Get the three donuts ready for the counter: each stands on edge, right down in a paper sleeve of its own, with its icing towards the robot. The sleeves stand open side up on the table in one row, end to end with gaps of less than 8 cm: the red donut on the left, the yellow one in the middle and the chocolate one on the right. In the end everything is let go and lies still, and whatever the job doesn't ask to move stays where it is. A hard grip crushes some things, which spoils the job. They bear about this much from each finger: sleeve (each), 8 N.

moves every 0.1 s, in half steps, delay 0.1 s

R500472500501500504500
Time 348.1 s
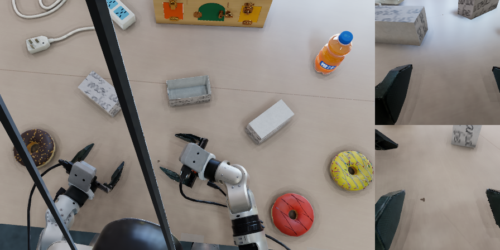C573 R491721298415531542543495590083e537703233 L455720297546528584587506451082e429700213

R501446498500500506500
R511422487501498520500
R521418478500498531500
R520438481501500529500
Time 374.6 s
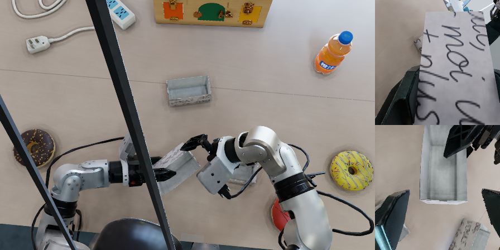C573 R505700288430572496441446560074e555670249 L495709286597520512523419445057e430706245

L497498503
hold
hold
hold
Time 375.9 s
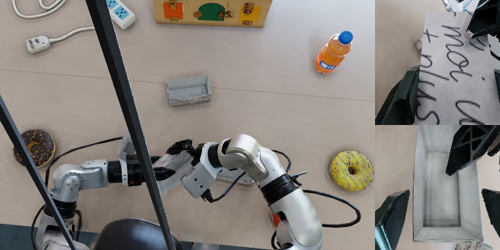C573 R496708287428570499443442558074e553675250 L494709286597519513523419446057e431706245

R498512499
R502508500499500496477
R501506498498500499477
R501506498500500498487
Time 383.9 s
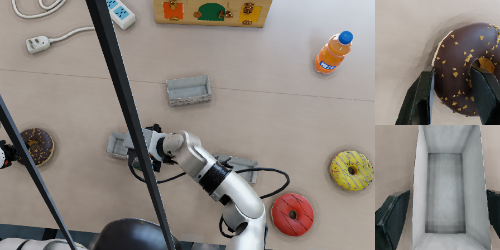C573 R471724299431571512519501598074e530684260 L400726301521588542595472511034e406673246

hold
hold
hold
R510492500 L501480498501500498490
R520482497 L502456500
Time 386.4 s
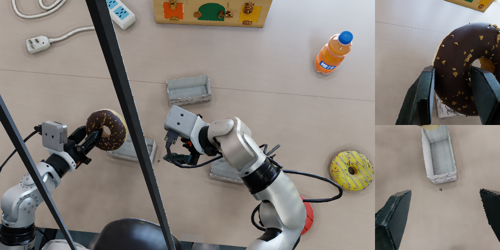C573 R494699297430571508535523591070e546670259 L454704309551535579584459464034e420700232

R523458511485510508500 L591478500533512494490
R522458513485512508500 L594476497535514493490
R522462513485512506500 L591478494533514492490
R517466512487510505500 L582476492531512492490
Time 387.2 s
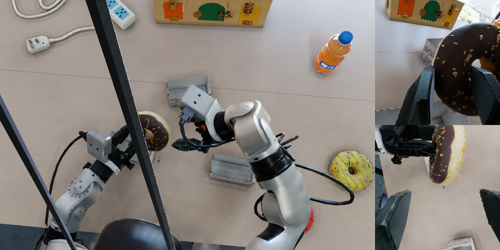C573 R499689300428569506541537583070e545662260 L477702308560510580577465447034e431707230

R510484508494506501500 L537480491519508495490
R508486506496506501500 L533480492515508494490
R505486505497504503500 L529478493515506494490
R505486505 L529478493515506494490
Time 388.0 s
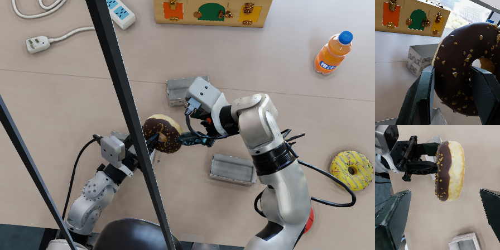C573 R501685302427568505544541580070e544659261 L483702307562501578575469441034e434708230

R500494502 L515478494507504496490
R500494502 L513478495507504496490
R500494502 L513480495507506496490
R501494504 L513480493507506496490
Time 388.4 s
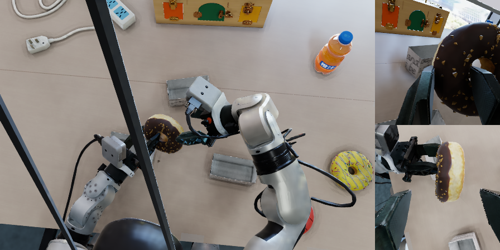C573 R501685302427568505544541580070e544658261 L484701307562500578574469441034e435709230

R500494502 L511484493507504496490
R500496502 L505488497
L502494500
hold
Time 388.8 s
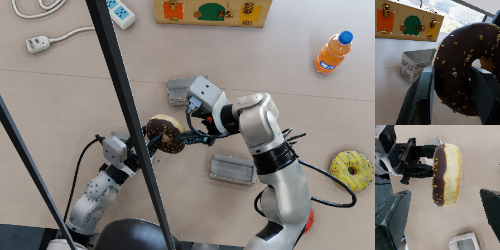C573 R501685302427568505544541580070e544659261 L485699306564497577573470439034e435709230

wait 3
R483516506500502500500
R464534511502506500500
R457542511
R458538504
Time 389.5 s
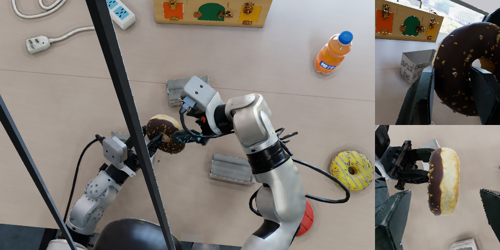C573 R498689303427568508546540579070e542661262 L485699306564497577573470438034e435709230

R466528502
R473524500
R485514500
R491508498
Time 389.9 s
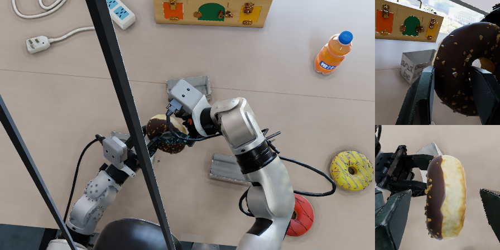C573 R492693304427568509547540579070e539664263 L485699306564497577573470438034e435709230

R496504499498500500460
R495504497498498500460
R497504497498498500460
R498504499500498498464
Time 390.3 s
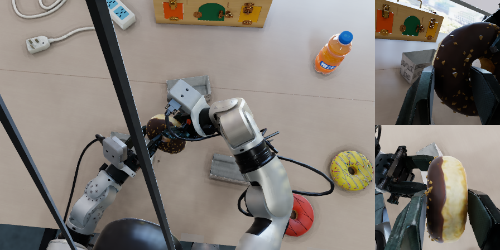C573 R492694304427568508546540579038e539665264 L485699306564497577573470438034e435709230

R498504499500498498464
R497504497498500500464
R499502496 L502500500500500500518
R500502498 L502500500500500500518
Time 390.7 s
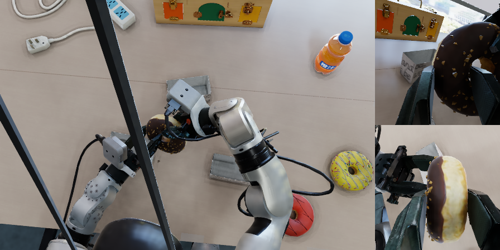C573 R492694304427568508547540579038e539665264 L485699306564497577573470439036e435709230

L502498500500500500515
hold
hold
hold
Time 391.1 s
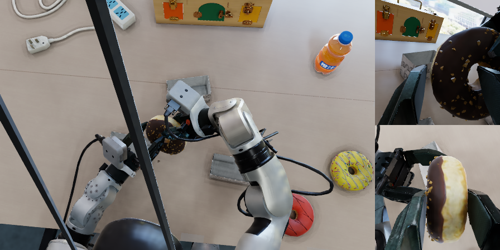C573 R491694304427568508546541579038e539665264 L485699306564496577573470439051e435709230

hold
L482502476
L462504454
L460498456
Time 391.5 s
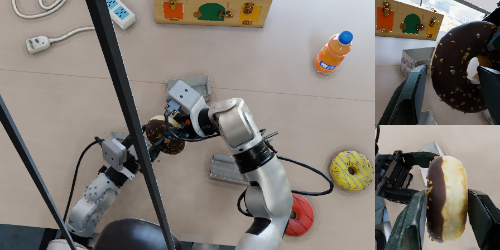C573 R491694304427568508546541579038e539665264 L482701302564500577573469439051e433707226

L457494459503504505500
L450502455503510512500
R517500494507494494490 L467516494500516523500
R536500487512488491490 L494520543499518527500
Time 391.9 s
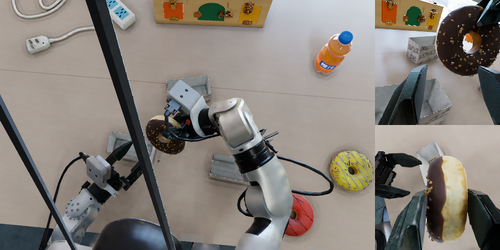C573 R492694304427568508546540579038e540665263 L475702295568503573572475435051e427702221

R530502488510490491490 L503522545495512522500
R539502482512488489490 L503534545491510521500
R555500474514484488490 L509532553492512525500
R558500475516486488490 L513526552494512524500
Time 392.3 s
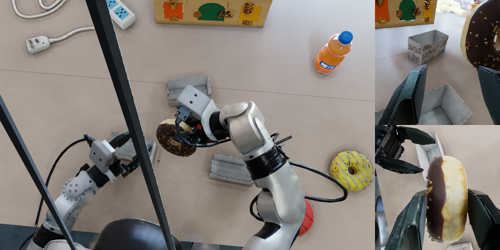C573 R501693301430571508543532585038e546664259 L479704305574513566567486427051e424703233

R552500470516482488490 L515532550489512523500
R556498467516482488490 L518530555490512525500
R558498469516484488490 L516528556492510525500
R552498468516482488490 L517528560492510525500
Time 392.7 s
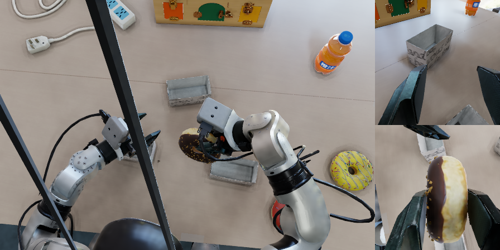C573 R512693295434575509537522590038e554662252 L484707314577525558562492422051e426701249

R550500469517482487490 L521526567492510527500
R552500470517482485490 L522522573494510526500
R550504471517482487490 L519520567492510527500
R545506474517482487490 L515516560492508525500
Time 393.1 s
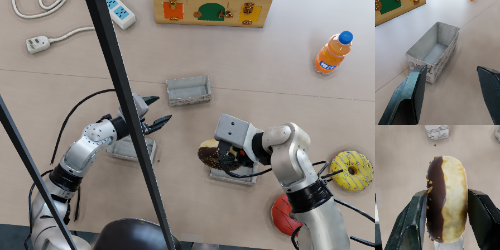C573 R522693290439578509528511595038e560661244 L491709325578538550555499416051e431697264

R538510478516484490490 L513510550493508522500
R529506484515486492490 L506508542496504517500
R518504491511492495490 L501504529497502511500
R510500498507496496490 L502496526499502511530
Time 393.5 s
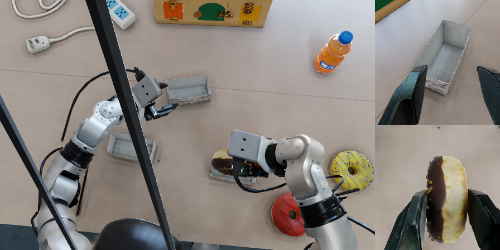C573 R527695286441580510522504598038e562660238 L494711331576547545550502413051e436692272

R504500501e501488496 L504488526500504510530
R505500503e500486498 L504488526500504510517
L501490522500502508500
R500504502 L501488522500502508500
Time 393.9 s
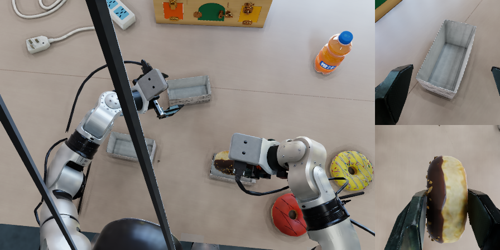C573 R528695286442581510519501598038e563659237 L496711334574554541546504411081e439688276

L503484522500502508500
L503484522500502508500
L500488516
L495490514
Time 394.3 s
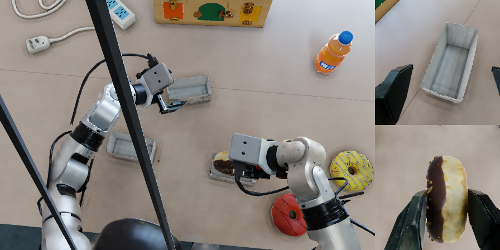C573 R528695286442581511519501598038e563659237 L497711336572558538543506410081e442685279

L495488512
L497484511
L499482513
L499480513
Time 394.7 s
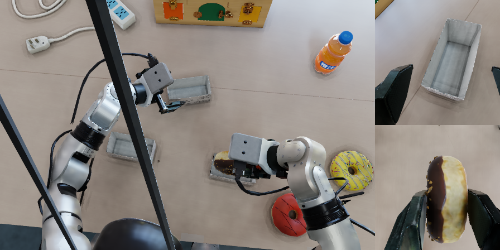C573 R528695286442581511520501598038e563659237 L497711336571559538543506410081e442685279

L498484509
L500488506
L499492504
L499496502
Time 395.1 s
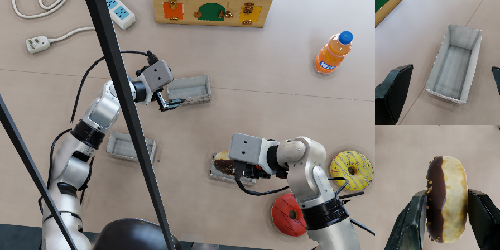C573 R528695286442581511520501598038e563659237 L497709337572558539543506410081e443684279

hold
hold
R504518501 L506526507500500502500
R507534502500502500490 L515552511
R507554502 L521566509
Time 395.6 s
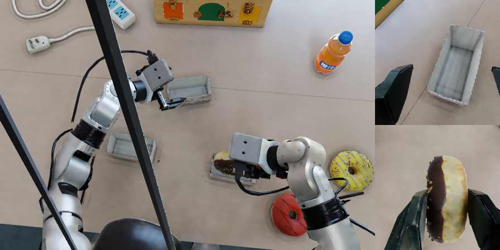C573 R528696286442581511520502598038e563659237 L497711338572557539544506410081e444685280

R505564503 L520564505
R502560501 L513550503
R502550501 L511540501
R502534501 L507524488501504504500
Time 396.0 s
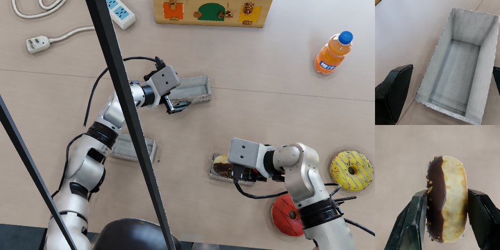C573 R528707286442580511521502598038e563664237 L500722339572558540544506411081e449687279

R502524500 L506512476499504504500
R502518500 L507504463495508503500
R501518498 L506502459490508502500
R501512498 L508500459487510499500
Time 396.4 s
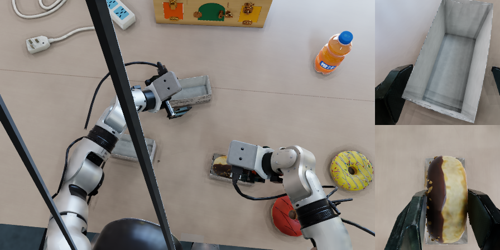C573 R528711286442580512521501598038e563666237 L501722335571559537542506409081e447689278

R501508498 L510502458487510499500
R500504500500500500520 L507504469489506499500
R500504498500498500520 L506506482494504500500
R500504498500498498517 L503506489
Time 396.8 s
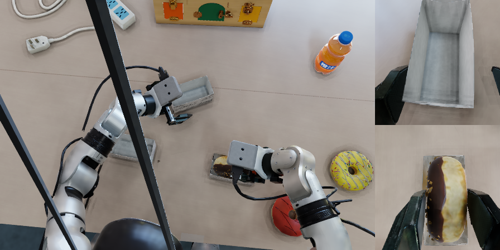C573 R529711287442580512522501598054e563666237 L501722331573561532539502408081e445689277

R501502498 L502506493
L502506493
L502508493
L502506493
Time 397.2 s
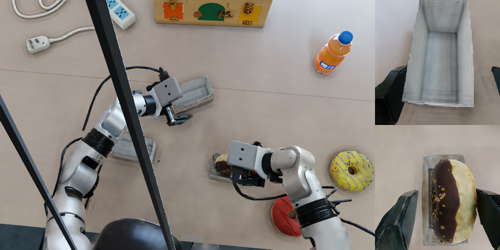C573 R529712287442581512522501598056e563666237 L502722331573561531538502408081e445689277

R509486496 L501504496
R521470495
R530456495
R528452497
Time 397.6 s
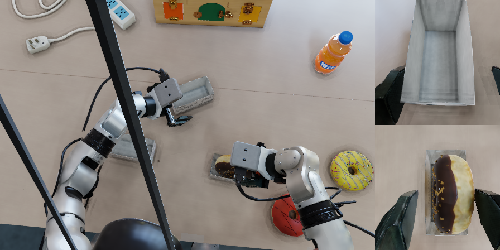C573 R532708285443582511520501598056e563664236 L502723330573561531538501408081e445689277

R524458496
R514472499
R512492499501502504500
R513506501
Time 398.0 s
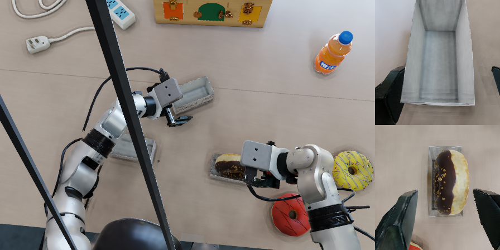C573 R535704285443582511520502598056e564662235 L502723330573561531538501407081e445689277

R515512500503504503500
R513510501
R511510501
R513508501
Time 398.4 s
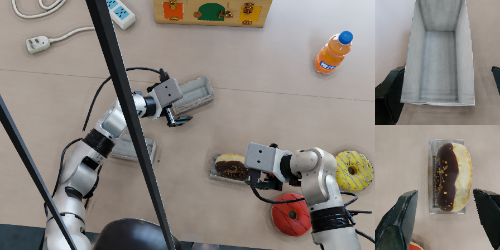C573 R537706284442581511521502598056e564663234 L502723330573561531538501407081e445689277

R513512501502504501500
R511510501
R509504502
R505500503
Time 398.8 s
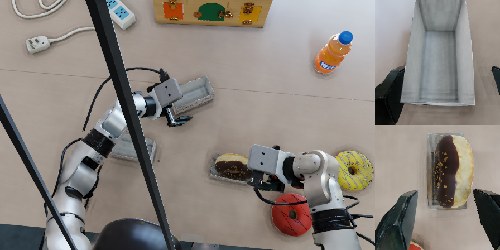C573 R538708284441580512522501597056e564664233 L502723330573561531538501407081e445689277

hold
hold
R508502500500504498494 L500498508499500502500
R516504496497506497494 L498498515497500505500
R521508493493508496500 L495498520498500507500
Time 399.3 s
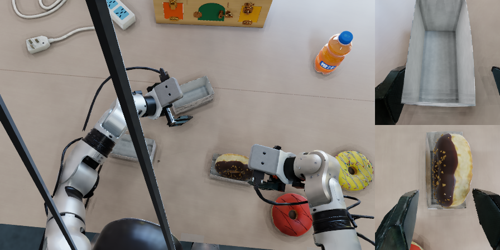C573 R539708284442580513523501597052e564664233 L502722331573562530538500408081e446688278

R525510492492510494500 L495500520500500508500
R528512489490512492500 L495502514500500506500
R530512488490512492500 L498502507
R532512486488512493500 L499500502502500501469
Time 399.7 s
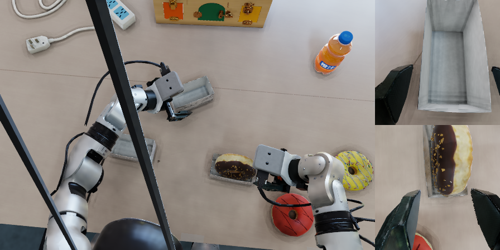C573 R543710283446583513529504595051e564663232 L501723333571564529538499408081e448686279

R535512485488514493500 L500496502502500501469
R537512483487514491500 L500496502502502501482
R537512483485514491500 L497500505
R534510481485514491500 L497500505
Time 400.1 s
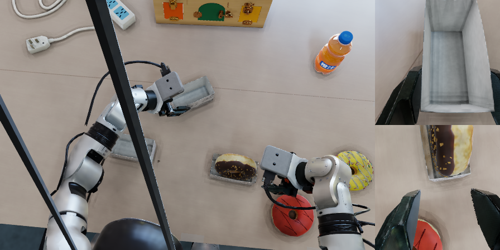C573 R549712280450586511537509593051e565663231 L501722333571564529538500407053e449686279

R535510483487516491500
R534508481488514493500 L502500500502500501507
R534506481488514493500
R536506481487514491500 L501478498
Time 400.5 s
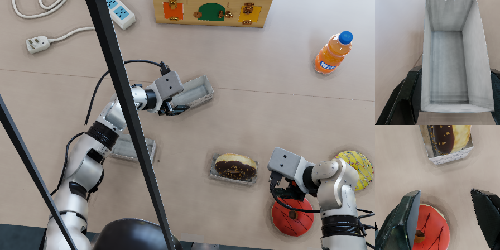C573 R553713278455589509544513589051e565662231 L501722333571564529538501407053e448686280

R536506479487516491500 L498462499
R534504479487516491500 L496446483498512499500
R534504479485516491500 L496440466497522497500
R534504479485514491500 L494456442499532496500
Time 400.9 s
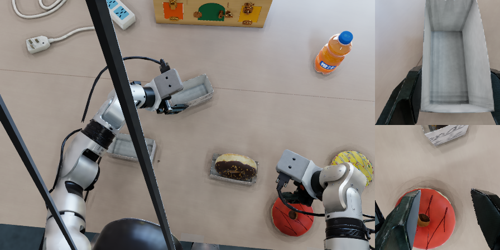C573 R559714274460592506552518583051e565661230 L500715331571565525532501405053e445684280

R533502477487514491500e500484500 L495474423500540498500
R531500476487514491500e500482498 L497488412497542497500
R531502474486516493500 L499490412497540497500
R520506481489512497500 L501490438499528496500
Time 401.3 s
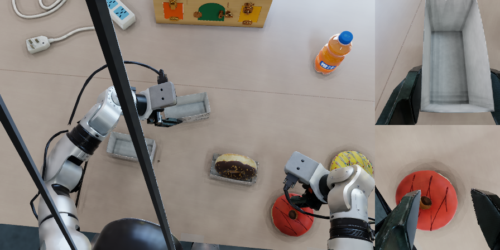C573 R564714271466594502559520578051e565659230 L498713317575566507510500400053e438684278

R520502483491510496500 L499488438499526496500
R521498484492510494500 L497490437499524496500
R523498484492510494500 L494490434499524496500
R517498487495508495500 L499490455499518496500
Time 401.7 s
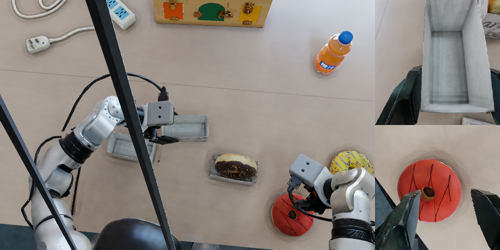C573 R567714269468595499564522574051e565658229 L497712306575566495494500400053e433685275

R516500488495506495500 L500492465499514496500
R514498488495506495500 L499496469499512496500
R514498488493506496500 L496500468500510498500
R512498491495506497500 L498500474498508499500
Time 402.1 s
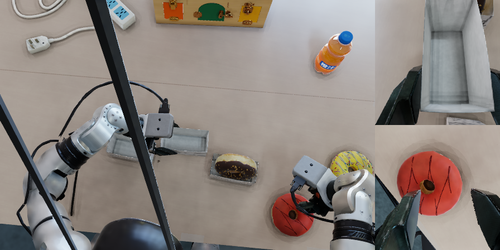C573 R569714268470595498566523572051e565658229 L497712300575565489485500401053e431685274

R510500491495506497500 L497500478498506499500
R508500492495504497500 L498500482498506499500
R510500491495504497500e499486502 L496500483498506499500
R510500491e499486502 L498500482497506497500
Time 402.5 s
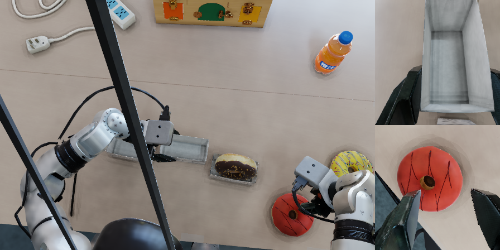C573 R570713267471596497567522571051e565657229 L497712296574565486481500402053e430685273

R508502490496506499500 L496500483498504499500
R507506486496506499500 L497500488
R505502495 L497498495
R503500497
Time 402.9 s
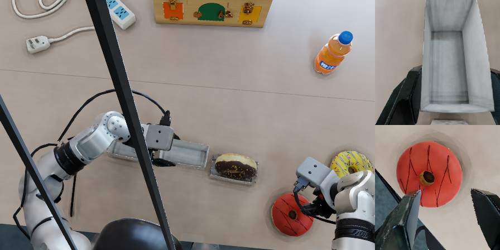C573 R571714266472596496568523569051e565656230 L497712294574565483478500402053e429686273

R501502498
R501502496
R501500498
hold
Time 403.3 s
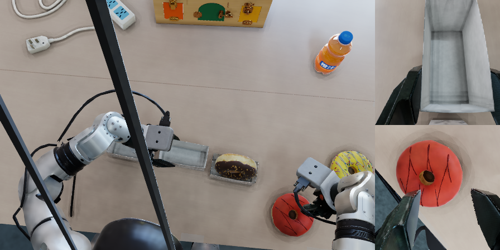C573 R571714266472596496569523569051e565656229 L497712294574565483478499402053e429686273

hold
hold
hold
hold
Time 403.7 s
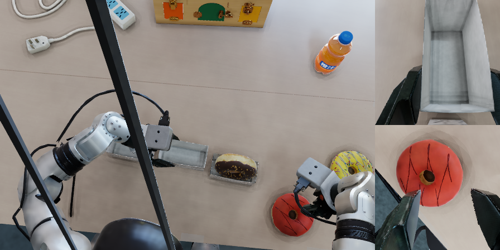C573 R571714266472596496569523569051e565657230 L497712294574565483479499402053e429686272

hold
R500526500496500501500 L500516500498504499500
R502550500494502501500 L500534498496508499500
R498562499 L501544498498508500500
R493556498 L501546498500506502500
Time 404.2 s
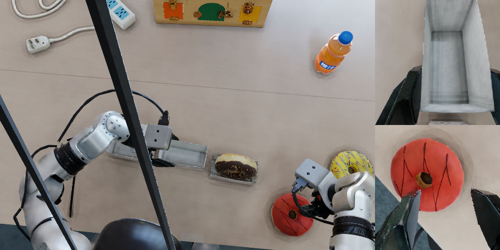C573 R571720265471596494570525567051e564659231 L497716294575563480477497403053e429687272

R490544500 L500536498
R490536500 L501526498
R494522501 L502520500
R496510501 L501518498
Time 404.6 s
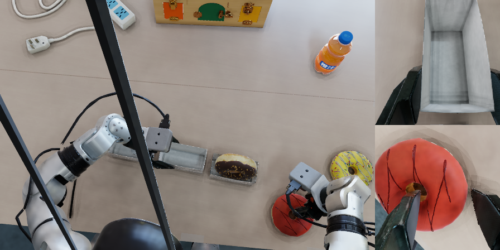C573 R570727265472596494570525567051e564662232 L497720294574564479476497403053e430689271

R498504500500498500460 L501514498
R498504499498498500460 L501508498
R498504500500498500462 L503506497
R498504500500498498462 L503504497
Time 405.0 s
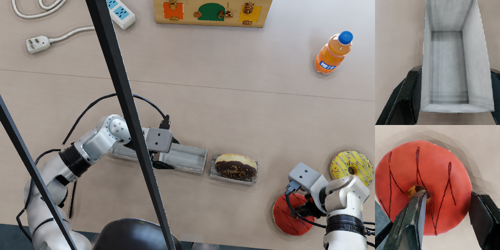C573 R570727265471596494570525567039e564662232 L496722294574564480476497403053e430690271

R498504500500498500463 L503504497
L503504497500502502520
L501502498500502502520
L502502500500502500511
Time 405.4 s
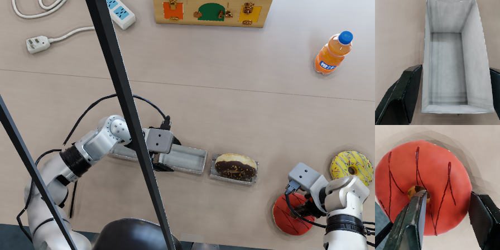C573 R569727265471596494570525567039e564662233 L497722294574564479475497403071e430690271

hold
hold
hold
R498478499 L490488502
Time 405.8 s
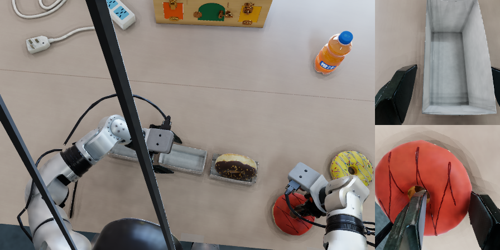C573 R569727266471596494570525567039e564662232 L497722294574564479475497403072e430689271

R498456500502500501490 L479480505
R494436518512504505490 L469472508
R495428536518506508490 L469466510
R489436540521506509490 L475470506
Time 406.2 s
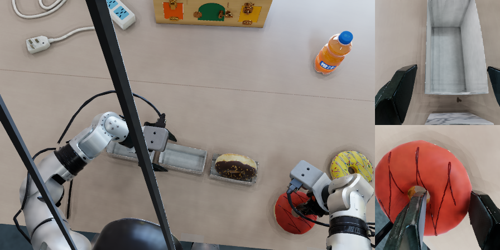C573 R569719268470595499569523568039e564659231 L492719295573565479475497403072e428687271

R485444549523508511490 L475470506497496497500
R484446558526508512490 L473466507497496497500
R480444569528508512490 L469466508496494499500
R476448570532510513490 L477462506491490498500
